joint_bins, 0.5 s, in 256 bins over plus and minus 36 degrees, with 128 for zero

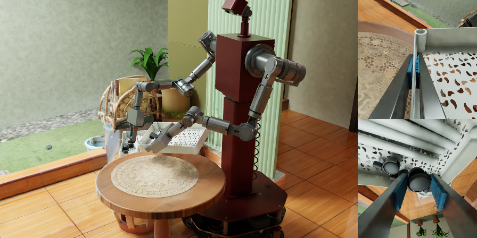R joints 140 -89 63 49 26 -79 14, 509 -297 0, 23 18 -96, -10 98 16, 37. L joints -107 -94 133 -83 -23 49 -2, 504 30 75, 42 -65 -64, -67 -69 26, 4. Camera 950 1678 847, -32 -88 -34, -94 34 0

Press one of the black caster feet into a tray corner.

128 128 128 128 128 128 128 0 119 114 73 133 75 161 66 0
